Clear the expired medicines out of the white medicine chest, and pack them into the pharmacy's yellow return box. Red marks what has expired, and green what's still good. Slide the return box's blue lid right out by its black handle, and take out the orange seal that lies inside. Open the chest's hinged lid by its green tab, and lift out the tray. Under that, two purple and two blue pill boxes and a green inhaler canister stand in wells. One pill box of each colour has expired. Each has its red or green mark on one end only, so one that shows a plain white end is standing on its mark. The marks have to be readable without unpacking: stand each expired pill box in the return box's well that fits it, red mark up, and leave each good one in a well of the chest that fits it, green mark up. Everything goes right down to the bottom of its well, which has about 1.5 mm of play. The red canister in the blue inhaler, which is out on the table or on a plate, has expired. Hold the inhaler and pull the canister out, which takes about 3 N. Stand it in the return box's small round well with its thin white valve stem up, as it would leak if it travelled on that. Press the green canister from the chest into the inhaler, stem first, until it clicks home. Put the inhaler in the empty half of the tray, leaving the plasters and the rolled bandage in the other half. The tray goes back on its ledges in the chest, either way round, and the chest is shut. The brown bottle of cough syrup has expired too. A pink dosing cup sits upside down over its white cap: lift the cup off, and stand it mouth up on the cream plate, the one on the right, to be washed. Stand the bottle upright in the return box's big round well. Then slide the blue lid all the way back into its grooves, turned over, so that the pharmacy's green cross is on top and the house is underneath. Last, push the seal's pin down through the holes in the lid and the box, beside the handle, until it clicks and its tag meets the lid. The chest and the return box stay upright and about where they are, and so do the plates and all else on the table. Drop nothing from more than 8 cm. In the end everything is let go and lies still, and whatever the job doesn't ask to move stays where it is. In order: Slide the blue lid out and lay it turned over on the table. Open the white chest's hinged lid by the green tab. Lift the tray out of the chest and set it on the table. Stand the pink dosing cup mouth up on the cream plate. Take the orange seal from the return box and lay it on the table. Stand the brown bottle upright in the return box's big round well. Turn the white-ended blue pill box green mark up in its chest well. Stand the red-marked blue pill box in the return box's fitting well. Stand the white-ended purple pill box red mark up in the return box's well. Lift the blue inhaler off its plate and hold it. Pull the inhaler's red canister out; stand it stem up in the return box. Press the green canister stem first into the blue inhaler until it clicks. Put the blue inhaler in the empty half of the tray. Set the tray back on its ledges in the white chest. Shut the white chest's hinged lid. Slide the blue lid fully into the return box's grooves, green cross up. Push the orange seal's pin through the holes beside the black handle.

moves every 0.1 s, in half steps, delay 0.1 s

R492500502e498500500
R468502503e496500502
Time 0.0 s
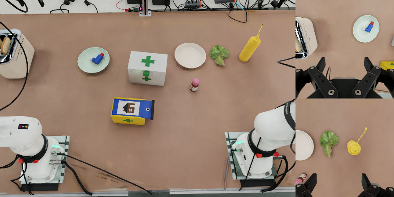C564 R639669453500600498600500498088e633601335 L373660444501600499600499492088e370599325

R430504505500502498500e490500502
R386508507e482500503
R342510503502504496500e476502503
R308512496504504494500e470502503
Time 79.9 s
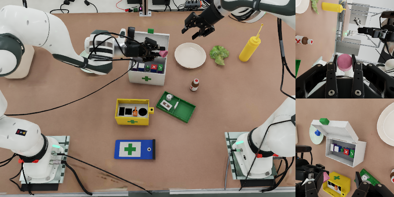C564 R543682423438578498578562500066e638598322 L520694410599512500512404527035e389611347

R455466442502500538500 L513476525394484491490
R466474450503500532500 L513478525410488492490
R470490461503502524500 L513480525406486492490
R473500471503502518500 L515480527404486492490
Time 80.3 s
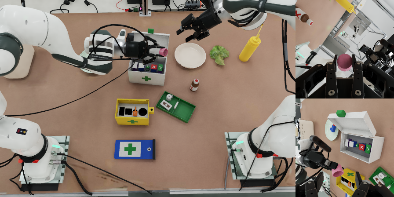C564 R536678417428569497569572500066e641599320 L520694410599512500508430571035e388611348

R475504477503502516500 L515480527410488492490
R481508483503502512500 L515480527424490491490
R484510491504502510500 L515480527438492491490
R488512495504504506500 L517482527448492492490
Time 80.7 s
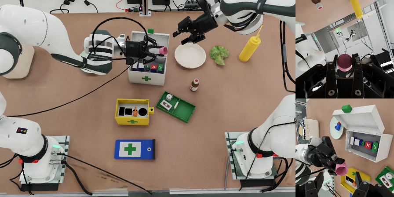C564 R531679414425566497566575501066e641599321 L520694410599512501503466594035e387611348

R488516497504504506500 L517482527452494492490
R488518499504504504500 L517482527454494490490
R488520499504502504500 L517482527456494490490
R490518502504502504500 L517482529464494490490
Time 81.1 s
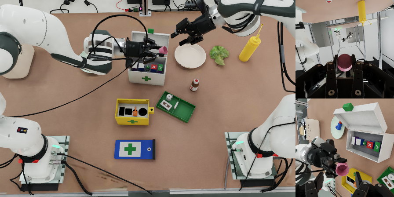C564 R529680413425566497566575500066e640599321 L520694409599512501500493600035e387611348

R494514502504502504500 L517480529478496491490
R498508504504504506500 L517480529488498491490
R500504504504504506500 L517480527494498492490
R500502504504504506500 L519480527496498492490
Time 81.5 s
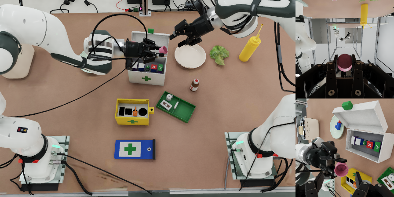C564 R528681413425566497566575500066e640599322 L520694409599512501499499600035e387611348

R502504504504502504500 L519480527498498492490
R502506500 L519480529498498492490
R502504498 L517480529498498492490
L515484525500498494490
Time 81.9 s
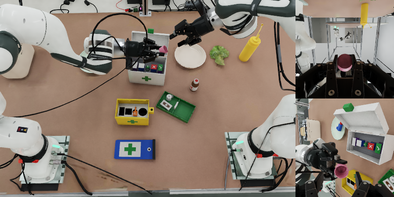C564 R528682414424565498565576501066e640599322 L520693411599511501499500600035e387611349

L511490517
L508496508
hold
hold
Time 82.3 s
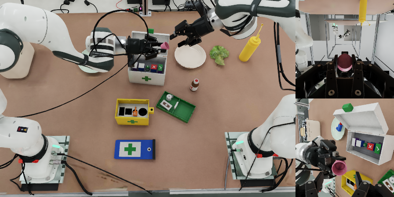C564 R528682414424565499565576501066e640599322 L522691414600508502498501600035e387613351

L498502496
L498502496
L498502496
L498500496
L498500496
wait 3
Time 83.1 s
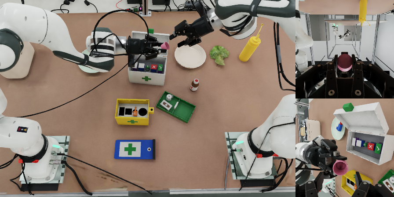C564 R528682414424565499565576501066e640599322 L522692413600509502498500600035e387613352

hold
hold
hold
hold
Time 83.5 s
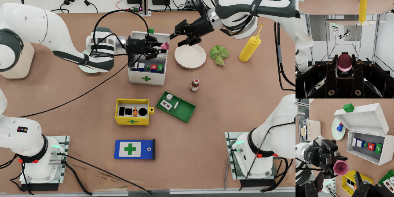C564 R528682414424564499564576501066e640599322 L522692413600509502498500600035e387613351

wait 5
R488510501500502502500
R476520505
R464532506
R456542510
R449550514
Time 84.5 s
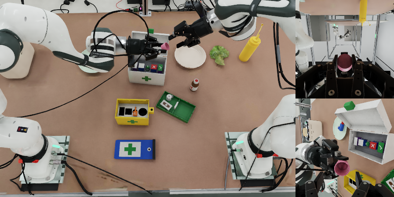C564 R526683412422562499562578499066e638599322 L522691413600509502498499600035e387613351

R447552516504500496500
R457540520504500496500
R469524523506500496500
R477512525506500498500
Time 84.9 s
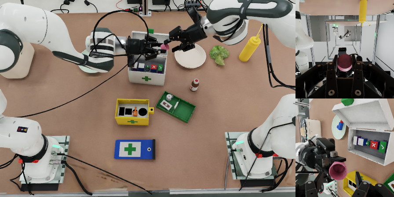C564 R522689412422563499563578499066e634598324 L522692413600510502498499600035e387612351

R481504523
R483504521504500498460
R483504519504500498460
R483506517502500498460
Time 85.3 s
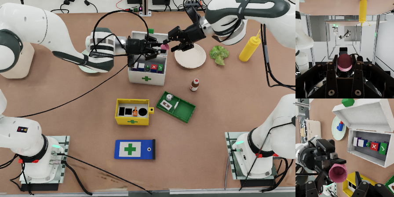C564 R521688413422563500563578500049e633599325 L522692413600510502498499600035e387612351

R487508513502500498460
R492508510500498498463
R496504506500498498463 L506496496
R498504504500500500463 L508494494
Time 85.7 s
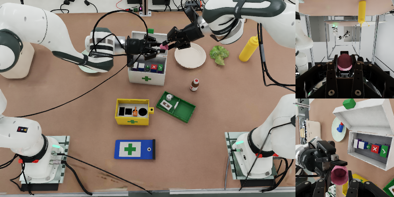C564 R520689414423563500563577501037e631599326 L521692414599510503498499600035e387612351

L508494492
L508494492
L508494492
L508494492
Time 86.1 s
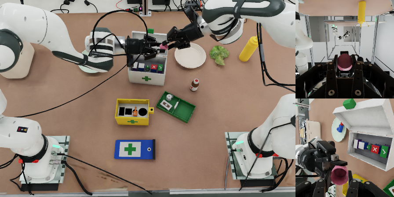C564 R519689414423563500563577501037e631599326 L521692414599510503497499600035e387612351

L508494492498502498529
L508494492498502498529
L508494492498502498529
L506496496498502498521
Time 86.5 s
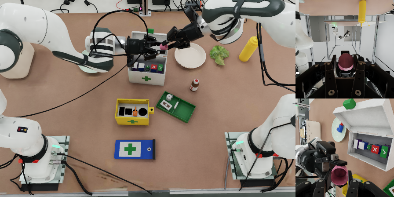C564 R519690414423564500564577501037e631599326 L522692412600509501499500600056e387612351

L498500510498500500507
R502494500 L491500516
R504492500 L491500516
R504494500 L491502516
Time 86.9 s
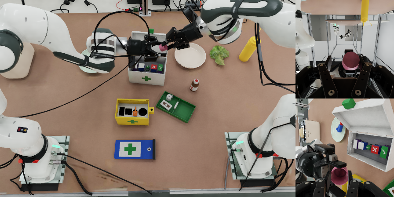C564 R519690415423564500564577501037e630599326 L523691411600509501499500600064e387612351

R504496498 L491504514
R502496496 L491506512
R502496494 L494506508
R502496494 L498504502
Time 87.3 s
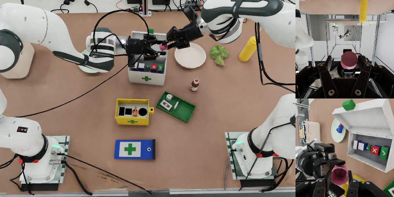C564 R519690415423564500564577501037e630599326 L522691413600509502498500600064e387612351

R520482493
R538468494
R552466498500498496490 L476500499
R564470499498498494490 L450498498
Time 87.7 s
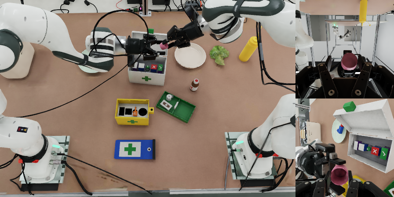C564 R521688417423564502564577502037e631599326 L522691413600509501499500600064e386612351

R568500507497498484490 L428500501502500502500
R571532517495498476490 L410504496504502506500
R554538510495498478490 L426504489504502506500
R547552518495498474490 L440506487503504512500
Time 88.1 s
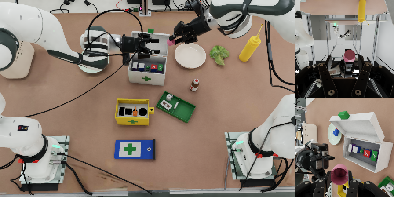C564 R530687420427569502569573502037e634599325 L513692416600509501499500600064e384611350

R547566528495498470490 L450512488505508516500
R550578542496500464490 L454518492507510520500
R540564540495500470490 L462514494505508516500
R540566546495500470490 L460520502507508518500
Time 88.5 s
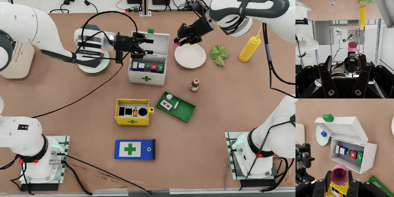C564 R537697425437578501578563502037e630599328 L506694416598517495505497600064e382609347

R542568550495500468490 L458524506509512522500
R550574554496500464490 L451528512511514527500
R542560546497500470490 L463518514509510520500
R542562546497500468490 L467516519509508520500
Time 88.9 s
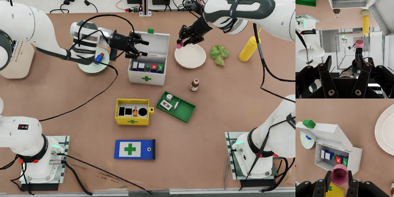C564 R542705431447585501585553502037e624600332 L500699417595528489513495599064e381609347

R546564548497500466490 L471518517511510523500
R552570552496500464490 L469522519511510527500
R542558546495502470490 L477516517509506522500
R546560548495502468490 L483516517509504524500
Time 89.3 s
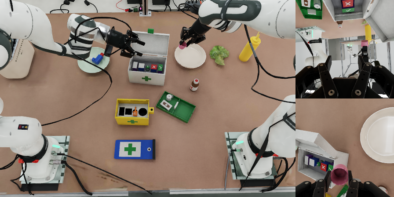C564 R548713437458591501591542502037e617602337 L495702419591539484520493598064e381609348

R548564552497502466490 L487518513509504528500
R554570556498500462490 L487520513509506530500
R544556546497500468490 L493512512507504524500
R546560548497502468490 L495510512507500524500
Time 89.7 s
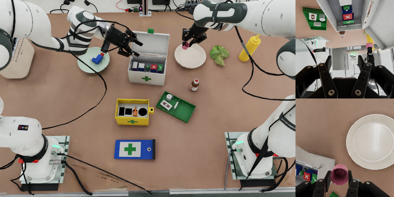C564 R554723444472596501596528503037e609607343 L492706421583552481526494596064e382609347

R550562550497502466490 L498512510507500528500
R556568556498502462490 L498514508509500532500
R546554546497502470490 L502506508507498524500
R542562546497502470490 L504504508507496526500
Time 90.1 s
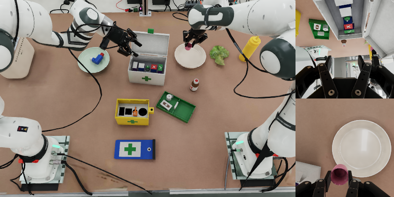C564 R559731450485599501599515502037e602612348 L491708422574565481527497596064e384609347

R542570542497502472490 L502508506509496530500
R542570540499502472490 L504508506509494532500
R537582534499502476490 L508506504508494534500
R531588529499502480490 L510506502508492538500
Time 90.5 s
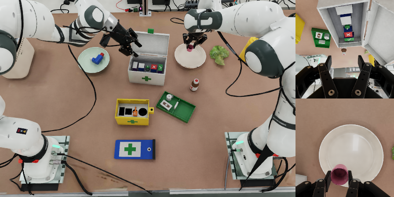C564 R563740454493600500600507502037e597617353 L490711422563576483526500596064e386609346

R523570525501502484490 L510502504507492530500
R513576521503502488490 L512504505509492532500
R507580516502502492490 L510508504510492538500
R503562514 L510506504509494528500
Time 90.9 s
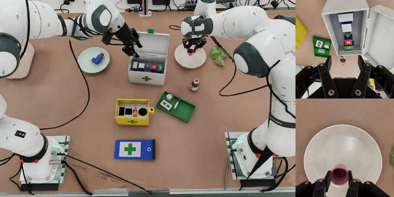C564 R566753455499600499600501503037e592623358 L490712423544589489521501598064e390609344

R501554512 L516506503507494530500
R499546514 L514512501504494536500
R497540512 L514516503506492544500
R497536512 L522518505506492546500
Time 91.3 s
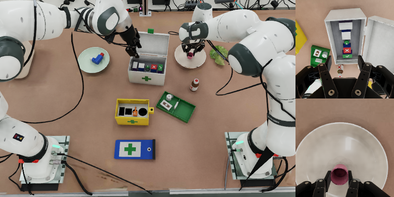C564 R566760455500600499600500502037e590626360 L488713422527596494517501599064e393610343

R500526510 L528524505506492542500
R500516510 L530532507506494538500
R500516510 L528548509503496530500
R500516510 L524562509501498522500
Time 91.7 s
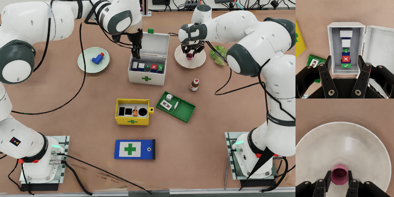C564 R566761455500600499600500502037e590627361 L490715422506600500511499599064e400613345

R500516510 L522574509499500514500
R500516510 L518574507498502508500
R500516508 L518568503
R500516508 L520552503
